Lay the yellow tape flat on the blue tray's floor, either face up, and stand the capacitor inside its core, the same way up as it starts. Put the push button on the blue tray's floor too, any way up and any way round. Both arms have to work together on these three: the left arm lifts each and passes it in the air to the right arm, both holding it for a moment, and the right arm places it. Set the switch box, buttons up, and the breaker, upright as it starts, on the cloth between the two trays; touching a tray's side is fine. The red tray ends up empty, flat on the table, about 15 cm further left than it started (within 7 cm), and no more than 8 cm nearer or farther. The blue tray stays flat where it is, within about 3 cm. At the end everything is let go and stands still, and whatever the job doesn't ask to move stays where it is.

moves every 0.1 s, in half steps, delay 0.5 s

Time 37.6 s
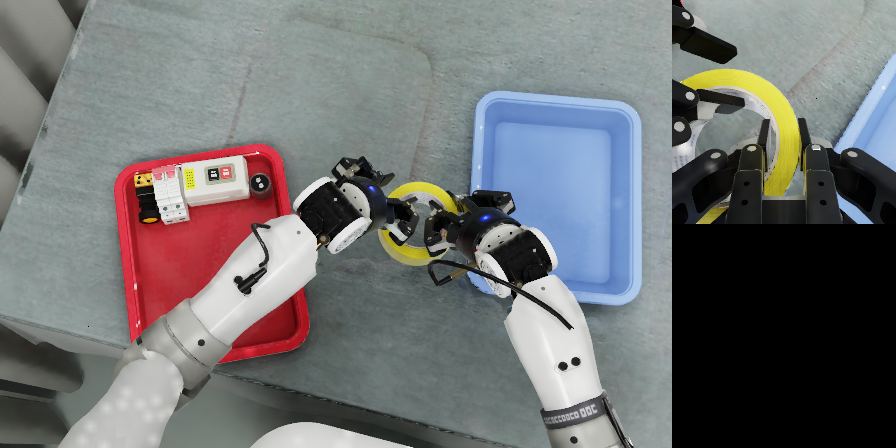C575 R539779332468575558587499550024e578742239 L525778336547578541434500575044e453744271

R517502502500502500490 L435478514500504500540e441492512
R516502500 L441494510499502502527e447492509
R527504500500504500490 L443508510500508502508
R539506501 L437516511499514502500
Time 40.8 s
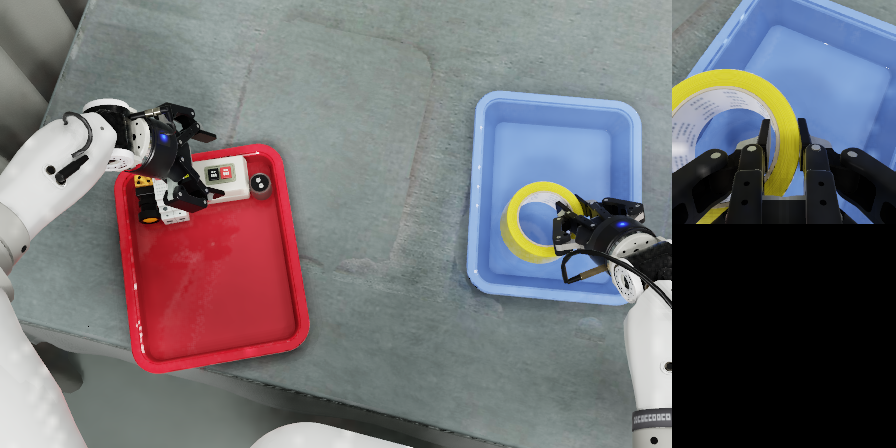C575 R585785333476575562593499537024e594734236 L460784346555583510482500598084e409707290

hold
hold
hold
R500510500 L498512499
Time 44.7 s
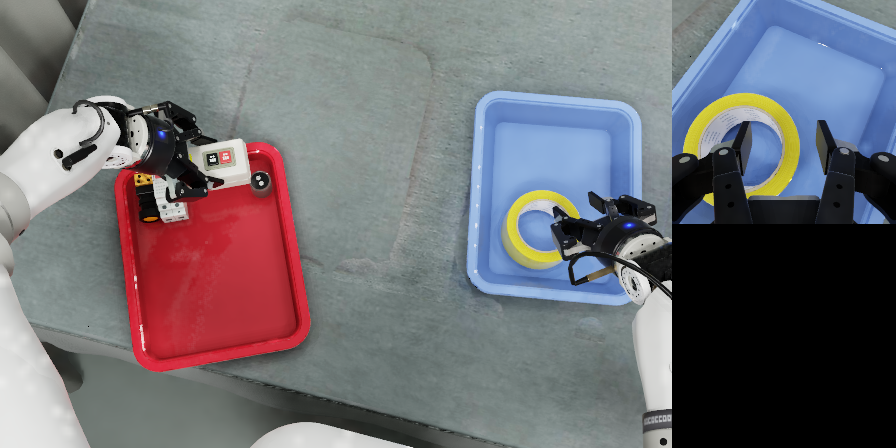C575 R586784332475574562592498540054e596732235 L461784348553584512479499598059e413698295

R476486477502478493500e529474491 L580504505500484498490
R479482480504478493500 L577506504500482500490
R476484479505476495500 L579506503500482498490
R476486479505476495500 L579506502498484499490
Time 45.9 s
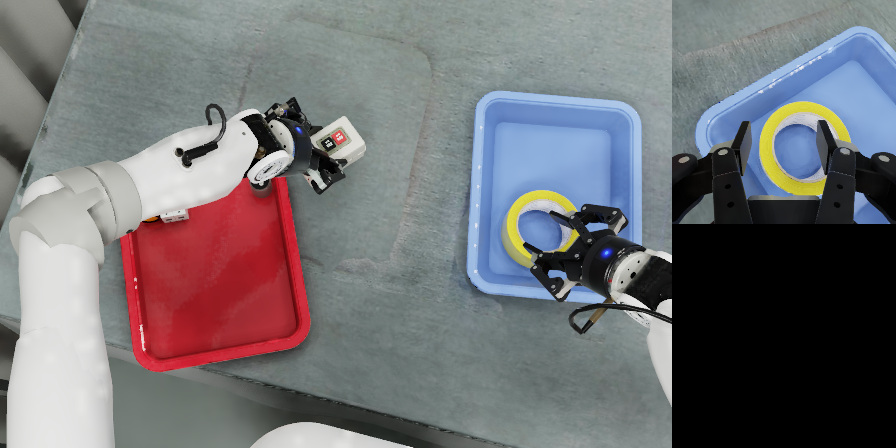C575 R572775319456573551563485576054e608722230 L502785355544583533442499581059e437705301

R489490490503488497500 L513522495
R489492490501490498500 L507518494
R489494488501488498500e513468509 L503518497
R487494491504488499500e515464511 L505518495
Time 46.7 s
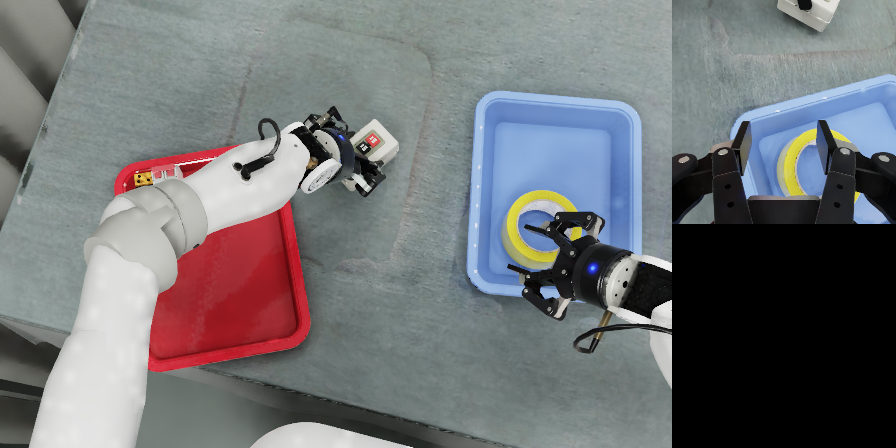C575 R564769312447573542539477589054e613714231 L514794356541584537434500575059e452713299

R492496492502492500500e510466514 L501510496
R497494497501494498500 L503510495
L503506495500500500523
L503504495500502500522
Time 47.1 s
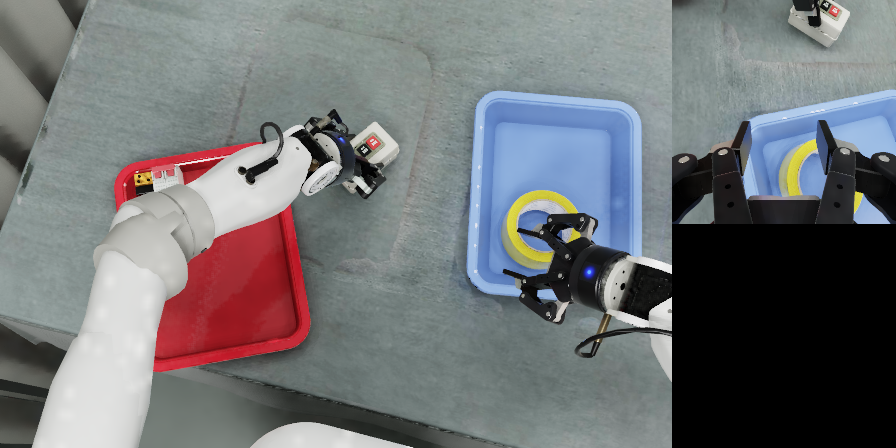C575 R562768311445573540533475591054e614710232 L514796356541583537434500575059e454715298

L501504496500502500518
L499504496
L499504496
L499504496
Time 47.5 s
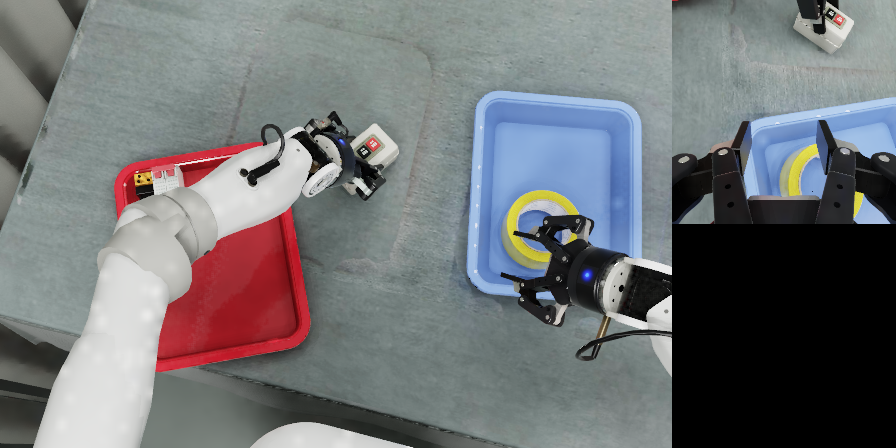C575 R561767310444573539530474592054e616706233 L514798356541583537433500575060e455716297

L499504496
L499504496
L500504498
hold
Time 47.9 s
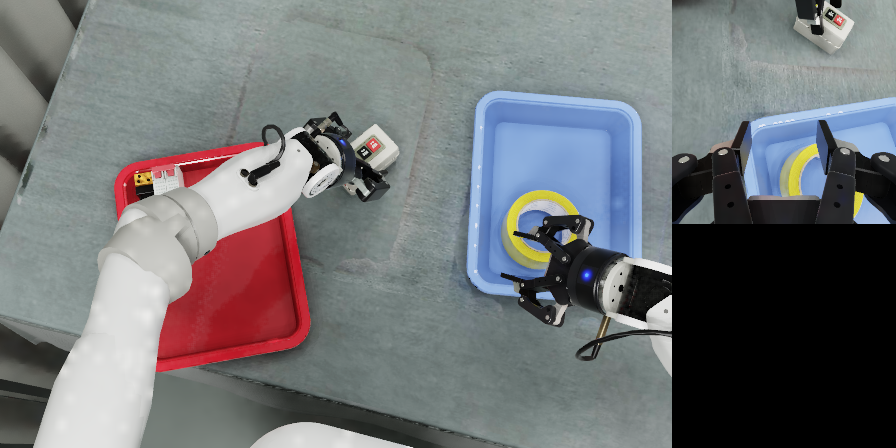C575 R561767310444573539530474592054e616706233 L514797356542583537434500575080e455716297

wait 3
L501486498
L501472498
L487448505502494500500
L475432506502490500500
L454442505502482500500
L439458502501476498500
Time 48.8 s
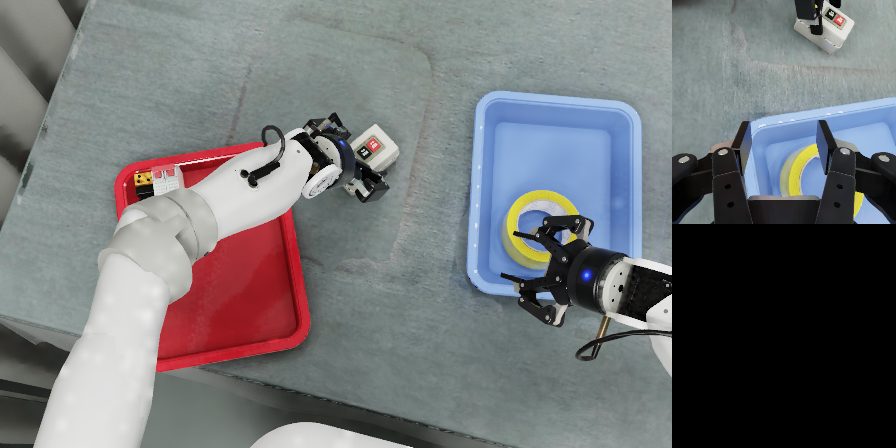C575 R561767310444573539530474592054e616706233 L514798355542583536434500575080e454715297

L446474499500482498500
L444482499501480498483
L436484499503474497483
L431490496502474500489
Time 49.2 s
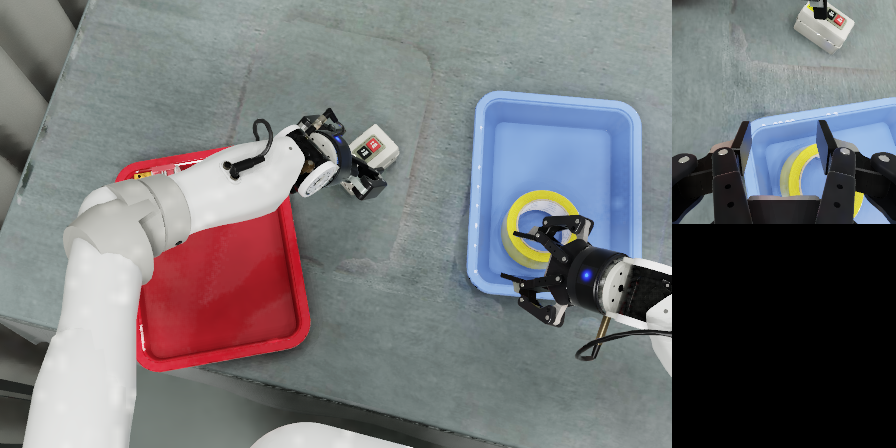C575 R561767310444573539530474592054e616706233 L511789355539583539430499572080e445710300

L431492494500476500500e444508481
L430490492501474498500e441510477
L430494490501474498500
L430494492500474498500
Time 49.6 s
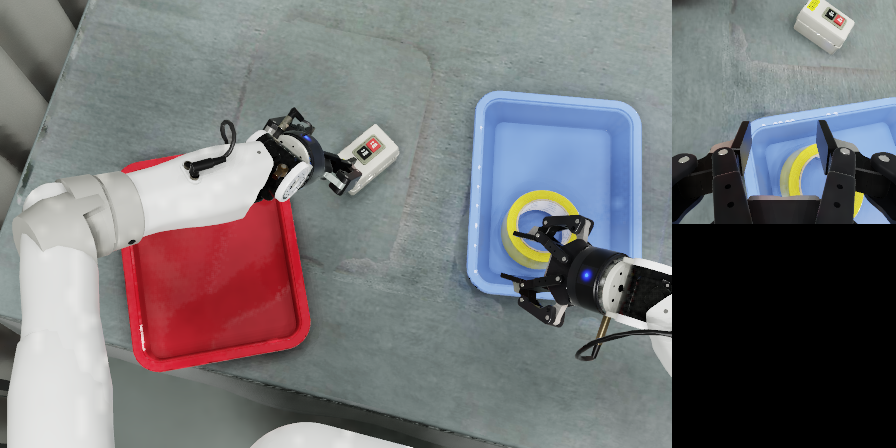C575 R561767310444573539530474592054e616706233 L499784354534582546420500560070e433707300

L429490495502472500500
L431492494502476500500
L432492492500476498500
L426490493502472500500
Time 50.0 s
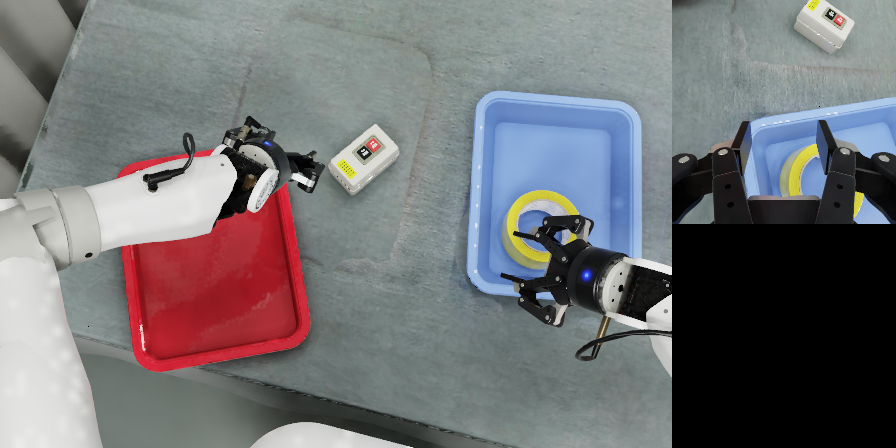C575 R561767310444573539530474592054e616706233 L485782353525581553410499544064e422708296

L432492492502474500500
L432494490500476500500
L428492493502474500500
L433492494502474500500
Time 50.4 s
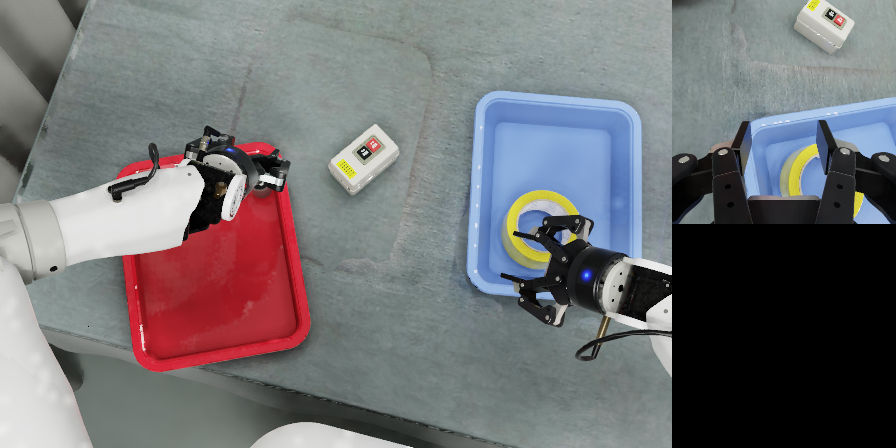C575 R561767310444573539530474592054e616706233 L471780352515581557404499527064e413708292

L461496493500486500500
L470496495500490500500
L464494496502486500500
L462494497500486500500
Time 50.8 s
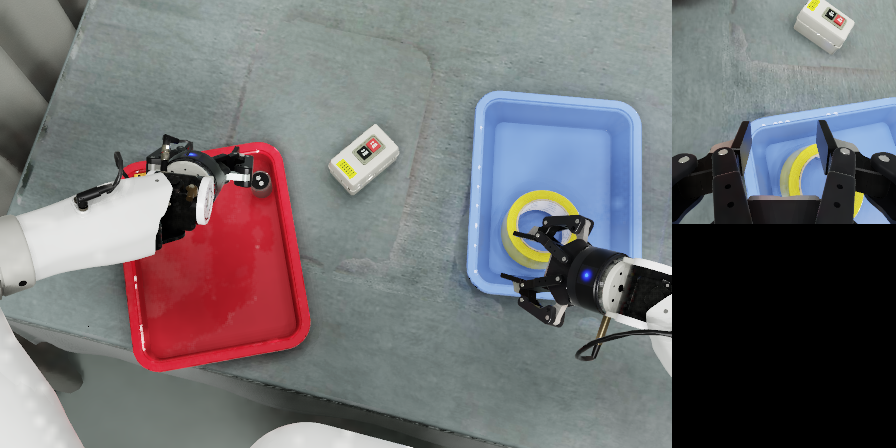C575 R561767310444573539530474592054e616706233 L457778351504580560400499508064e406708288

L472498494500490500500
L477496497500490500500
L481498496500492500500
L483488504502494501500
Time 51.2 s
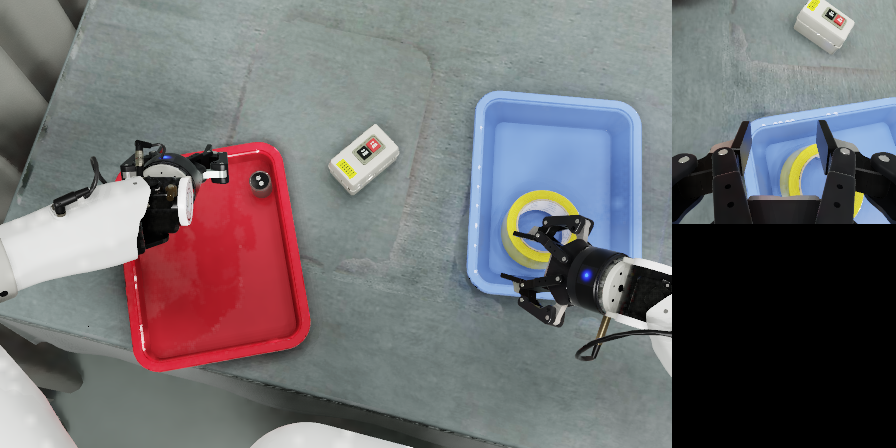C575 R561767310444573539530474592054e616706233 L448777350497579561400500496064e402707285

L484492502
L484490504502496501500
L486492501502494500500
L492494500
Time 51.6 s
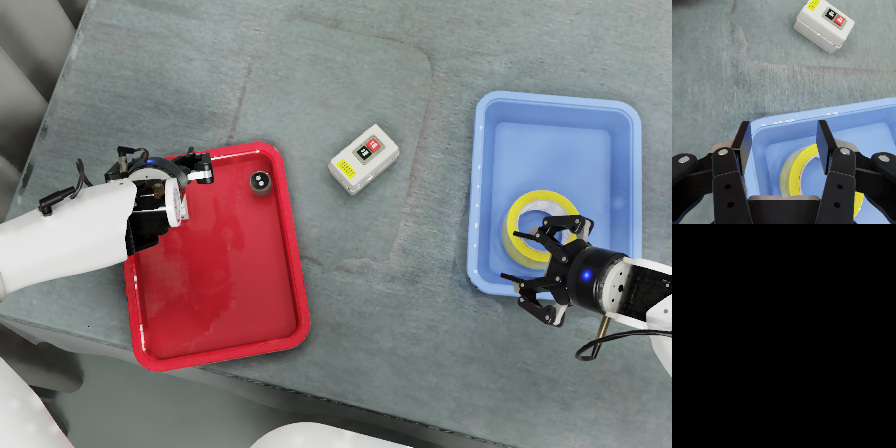C575 R561767310444573539530474592054e616706233 L443777349493579561401500488064e400706283

L496496501
hold
hold
hold
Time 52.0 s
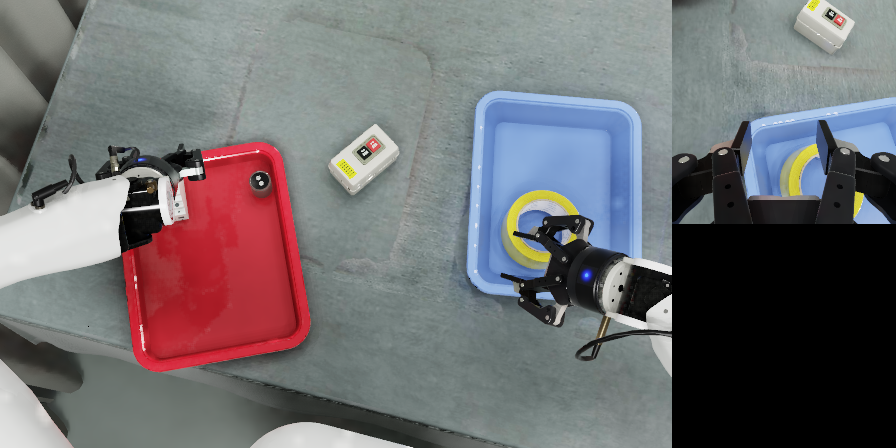C575 R561767310444573539530474592054e616706233 L439776349490579561401499485064e399703284

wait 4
L501508496
L502516489500498500500
L503540479
L506556474500498500500
L506566472
L506568476496498499500
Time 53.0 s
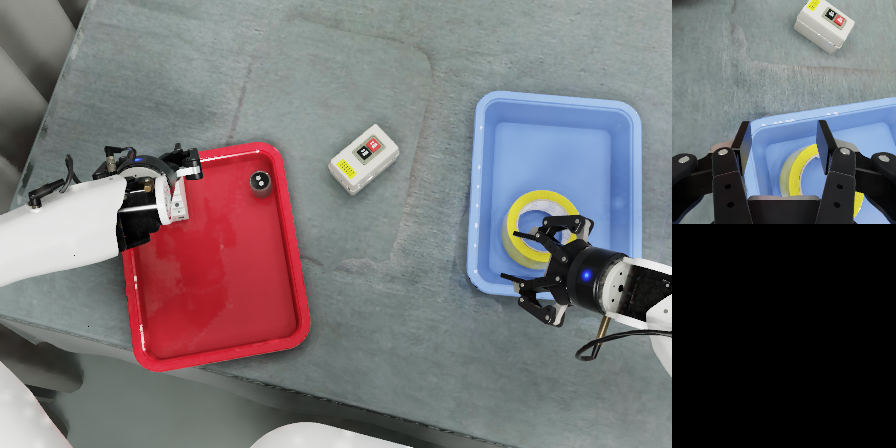C575 R561767310444573539530474592054e616706233 L439776349490578561401500484064e399703284

L503554485e520520505
L502542493e516510508
L502520501
L504512501
